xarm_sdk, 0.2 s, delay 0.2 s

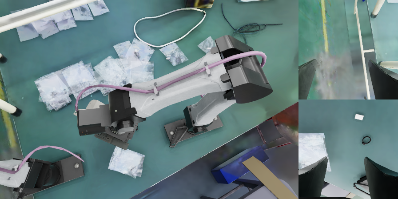R 37 -20 78, 14 16 -98, 75 -66 0, 63. L 276 534 320, 84 2 -55, 1 -100 -2, 87. Camera -113 -37 709, 36 -14 -92, -33 -94 1
right.set_servo_cartesian([37.1, -20.0, 77.8, -180.0, -12.4, 48.6])
right.set_gripper_position(617)
left.set_servo_cartesian([275.7, 534.1, 319.9, -178.3, -57.0, -0.8])
left.set_gripper_position(850)

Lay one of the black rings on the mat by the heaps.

right.set_servo_cartesian([61.9, -46.3, 58.9, -180.0, -9.4, 50.5])
right.set_gripper_position(416)
left.set_servo_cartesian([275.9, 534.2, 320.2, -178.2, -57.0, -0.9])
